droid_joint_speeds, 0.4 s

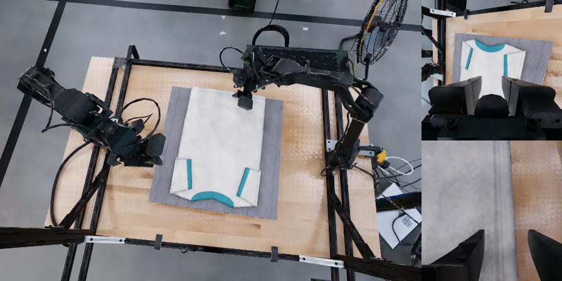R joints -30 108 77 -27 -12 -25, 212 -40 115, 9 55 -83, 100 -7 7, 35. L joints -29 74 86 -66 -6 -120, -145 180 308, -19 -56 -80, -11 83 -55, 27. Camera -305 20 1022, 32 2 -95, 9 -100 1

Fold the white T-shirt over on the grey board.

[0.01, 0.06, 0.03, 0.04, 0.02, 0.00, 0.55, 0.00, 0.00, 0.00, 0.00, 0.00, 0.00, 0.65]
